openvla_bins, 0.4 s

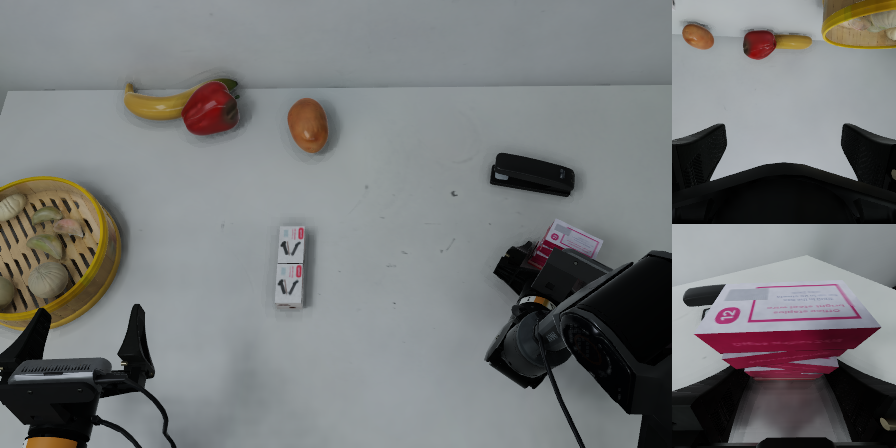R 316 60 866, 47 -41 78, 84 47 -25, 86. L -271 105 663, -1 -80 60, -100 5 5, 100. Camera 830, -3 -43 -90

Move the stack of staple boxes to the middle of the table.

128 129 128 128 128 127 221 128 128 128 128 128 128 255
